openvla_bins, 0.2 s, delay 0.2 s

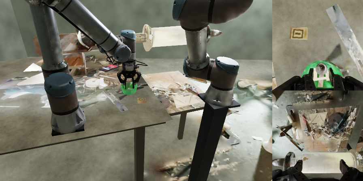R 423 -510 1152, -11 50 86, -97 13 -19, 88. L -40 -22 1096, 0 87 50, -100 4 -6, 40. Camera 876, 0 -87 -50

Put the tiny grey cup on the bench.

128 128 128 128 128 128 255 128 128 128 128 128 128 112
